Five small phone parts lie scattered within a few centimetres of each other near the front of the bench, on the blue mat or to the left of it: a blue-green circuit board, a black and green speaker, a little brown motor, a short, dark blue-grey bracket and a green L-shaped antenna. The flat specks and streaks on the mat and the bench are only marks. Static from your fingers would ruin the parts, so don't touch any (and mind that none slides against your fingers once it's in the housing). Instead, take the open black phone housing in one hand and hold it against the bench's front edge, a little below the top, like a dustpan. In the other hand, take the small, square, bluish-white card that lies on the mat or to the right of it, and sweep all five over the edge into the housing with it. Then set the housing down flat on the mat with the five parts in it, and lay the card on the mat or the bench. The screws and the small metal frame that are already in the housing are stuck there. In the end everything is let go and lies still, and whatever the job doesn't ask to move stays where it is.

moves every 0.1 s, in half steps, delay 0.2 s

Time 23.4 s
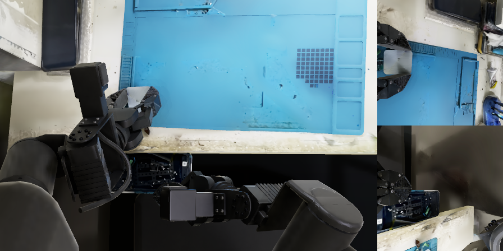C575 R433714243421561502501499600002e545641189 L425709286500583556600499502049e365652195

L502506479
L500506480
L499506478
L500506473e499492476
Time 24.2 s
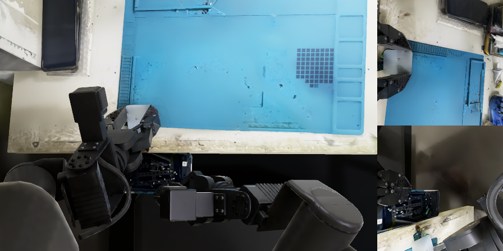C575 R433714243421561502501499600002e545641189 L425709275499582557600499503049e362647186

L504504448
L502490476
L503480488
L502476506
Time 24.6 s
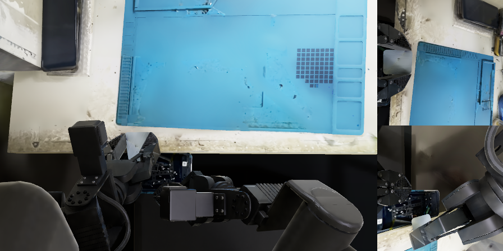C575 R433714243421561502501499600002e545641189 L425709266500583556600499502049e360644181

L500474517496500501490
L498480551494500499490
L501486579496500498490
L494492586e548540554
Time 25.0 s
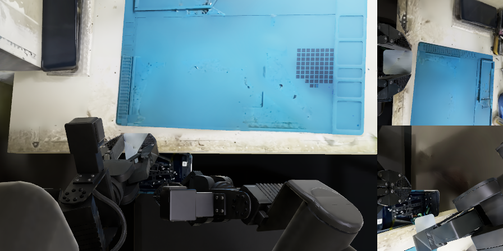C575 R433714243421561502501499600001e545641189 L426705271501586552600498501049e364647185

L496496582498498501490e550536555
L498500558494498499490
L497498547496498501490
L498500524
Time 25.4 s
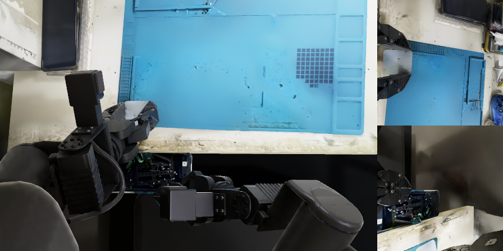C575 R433714243421561502501499600001e545641189 L426704284501587549600498502049e370653193

L498498511
hold
hold
R500498500 L502506476513496500490
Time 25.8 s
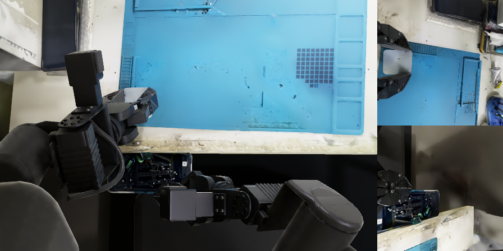C575 R433714243421561502501499600001e545641189 L426704287500588548600499502049e371653194

R500496500 L506510454524492499490
R500496500 L519520431518496497490
R500494500 L518522440512498496490
R500496500 L510520460
L505524469
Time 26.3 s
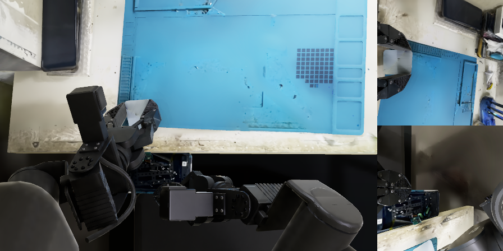C575 R433714243421561501502500600001e546641189 L427707278498578562600497508049e367649184

L501512477
L500508473
L502504469
L502504466
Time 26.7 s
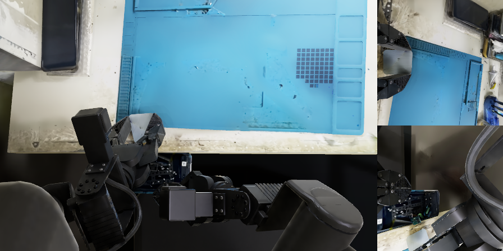C575 R433713243421561501502500600001e546641189 L427709275497578562600497508049e365646180

L503504463
L501504464
L502492476
L503480488
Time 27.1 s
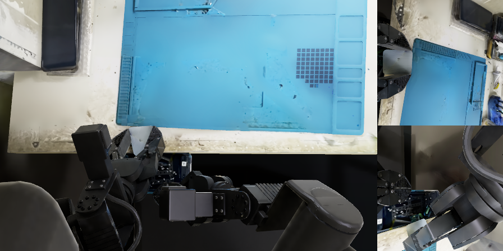C575 R433713243421561502502500600001e546641189 L427710268497578562600497508049e364644177

L502476506496500501490
L500478517493502500490
L496478552494500499490
L494486569492500499490
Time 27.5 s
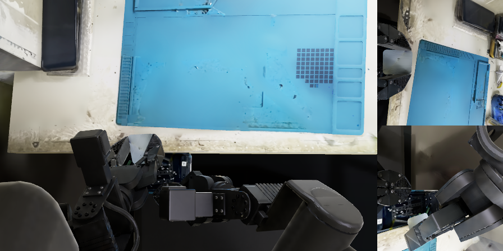C575 R433713243421561502502500600001e546641189 L427706268498581559600498507049e364645178

L492490566494498499490
L491496552496498501490
L498500524
L497498512
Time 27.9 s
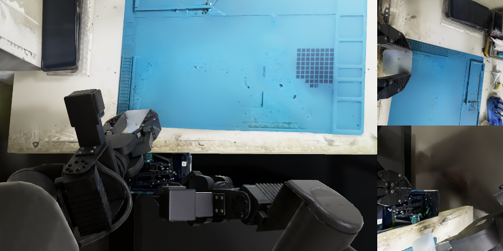C575 R433713243421561502502500600001e546641189 L426705278499585553600497507049e369650185

hold
hold
R500498500 L502510486516502501490
R500496500 L504518472532506503490
R500494500 L512528452517508503490
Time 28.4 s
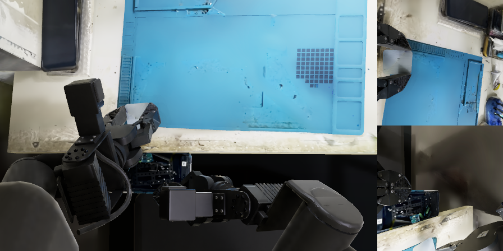C575 R433713243421561501502500600001e546641188 L425705281497578562600498507049e368649184

R500494500 L511530457
L503514478
L499508476
L501504474
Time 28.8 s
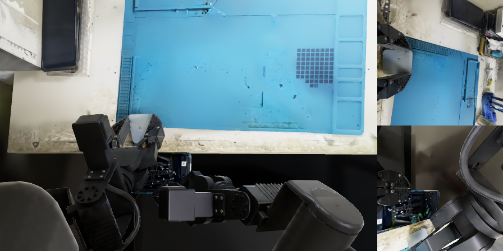C575 R433712243421561502502499600001e546641188 L427709274498576565600498505049e363645179

L501506472
L502506469
L502506466
L503494478
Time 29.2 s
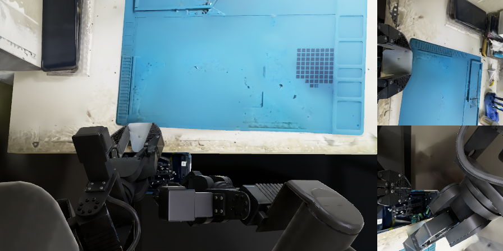C575 R433712243421561502502499600001e546641188 L426709270498576565600498505049e362643177

L503482490
L502476506494500499490
L501478514492500499490
L496480545494500499490
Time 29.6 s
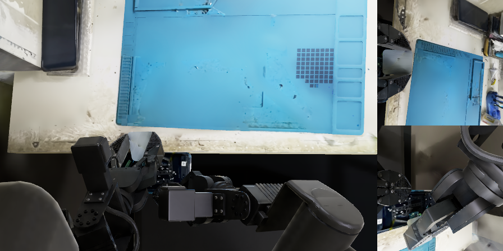C575 R433712243421561502502499600001e546641188 L427708266499578563600499504049e362643177

L494488559493500500490
L494488559494498499490
L496492545494498499490
L495498524
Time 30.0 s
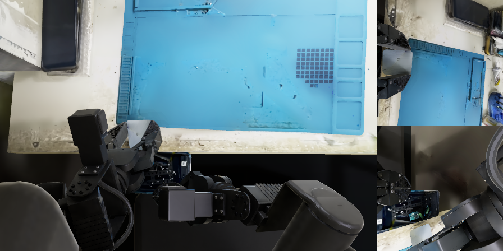C575 R433712243421561502502499600001e546641188 L427705275499582558600498504049e365647182

L497498512
hold
hold
hold
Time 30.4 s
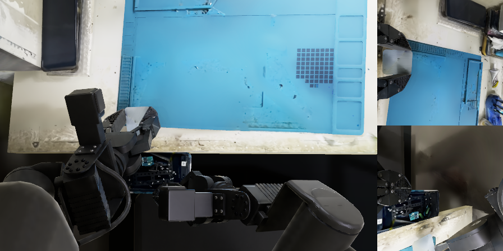C575 R433712243421561502502499600001e546641188 L426705278499583556600498505049e368650186

R500496493 L503500510
R500492487 L503500520
R500480487 L503498538
R499468488 L503498548
R504468512 L504498559500500500490
R511474532 L505498564496502501490
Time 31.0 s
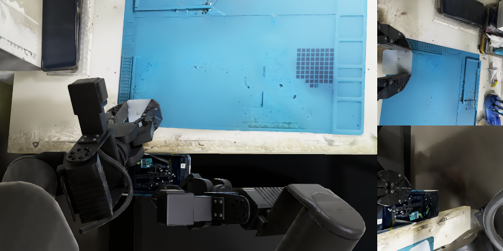C575 R434707242421561502502499600001e547640188 L427705285499583556600498504049e372653192

R520488560 L506496568496504501490
R522496573 L505496574496504501490
R526502583 L502498570496502501490
R525500584 L504496572496502501490e506506582
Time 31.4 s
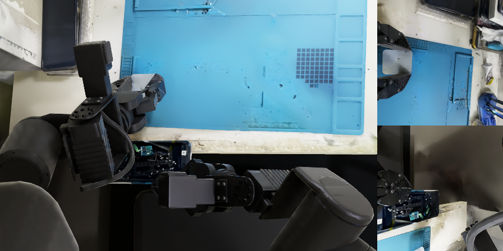C575 R438705253421561501501500600001e548641193 L429706298501586552600499501049e376656205

R525500584 L506498568496504501490e499500586
R525500584 L504500569496504501490
R523500578 L502512553494504502490
R521500572 L503520540496502501490
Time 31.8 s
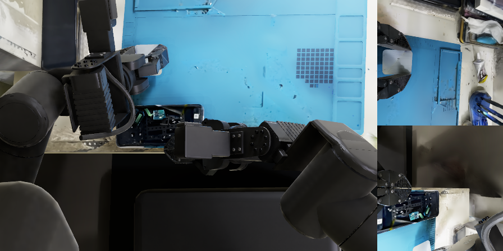C575 R442705267421561501501500600001e547643201 L430706309502588548600498499049e378657218

R511508549 L502520523494504499490e483490540
R507514532 L501518512493504500490e477488537
R501516512 L494514509495504504490
R500516503 L498510504494504502490
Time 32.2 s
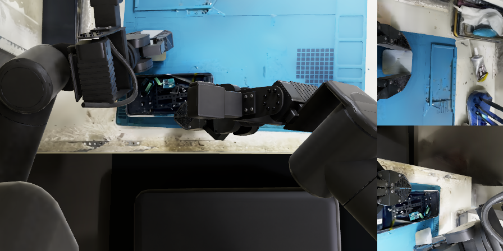C575 R446706278421561502502499600001e546645207 L431710315503590544600498496049e378656227

R496512495 L498508501
R498510497 L497504502e481494511
R498506497 Le482494509
R498504497 L496502501
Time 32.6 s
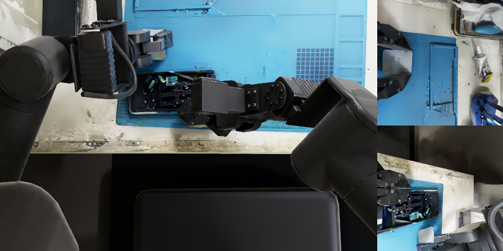C575 R446709279421561502502499600001e545645208 L431711315504591542600498495049e377655230

R498502497
R498502497
R498502497
R498502497
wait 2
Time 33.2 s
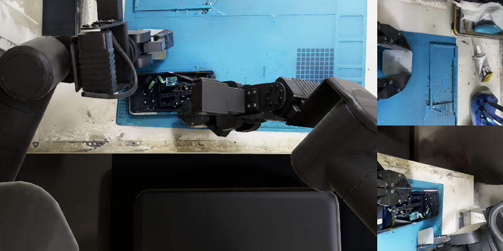C575 R446709279421561502502499600001e545645208 L431711315504591542600499495049e375654231

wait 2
R500502500499500498514 L500500500500500500518
R500502500500500500511 L500502500500500500518
R500496500500500500508 L500498500500500500515
R500494500 L503494500500500500507
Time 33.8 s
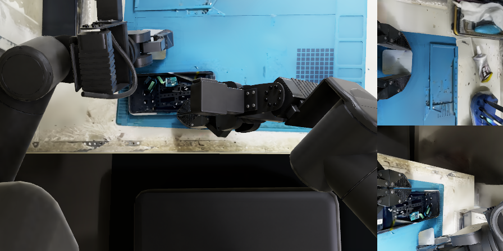C575 R445709279421561502501499600009e545645209 L430712315503591542600499495060e375654231

R500482500 L502482499507500500500e479496498
R500474500 L503470498513500498500e472496489
R508462501 L502460493517502500500
R513454500 L504456489519502499500
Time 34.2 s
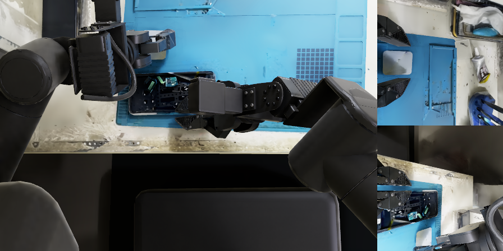C575 R445706279421562502502500600011e546645208 L430708316503589546600499495066e372654230

R517458503 L504462489518502497500
R516466501 L506472491513500498500
R512484499 L505486494506500498500
R504494499 L505494496
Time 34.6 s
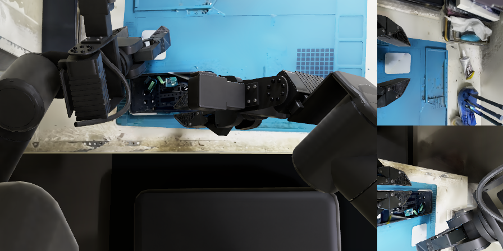C575 R448698279421562502502499600011e549643208 L430701314504582557600499495066e368654225

hold
hold
hold
hold
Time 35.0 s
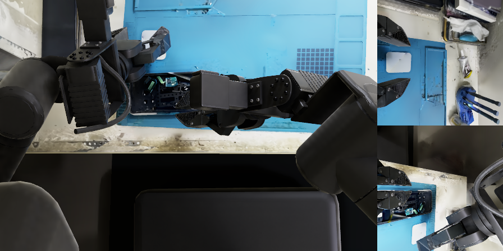C575 R448697279421562502502499600011e550642208 L430700314504582557600499494066e368654224

hold
hold
hold
hold
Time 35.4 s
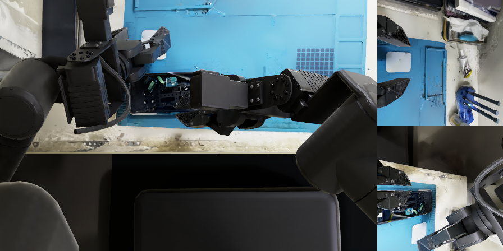C575 R448697279421562502502500600011e550642208 L431700314504582557600499494066e368654224

hold
hold
hold
hold
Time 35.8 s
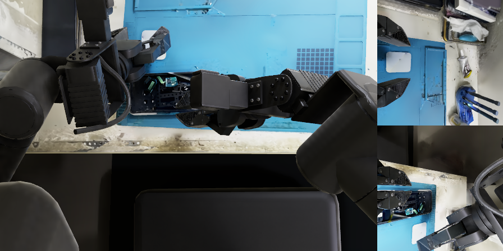C575 R448697279421562502502500600011e550642208 L431700314504582557600499494066e368654224

hold
hold
hold
hold
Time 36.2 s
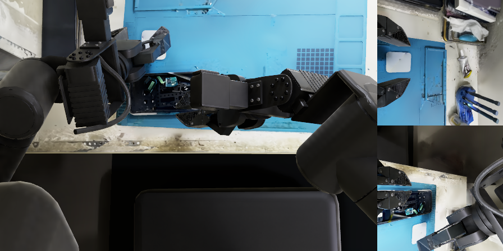C575 R448697279421562502502500600011e550642208 L431700314504582557600499494066e368654224

done
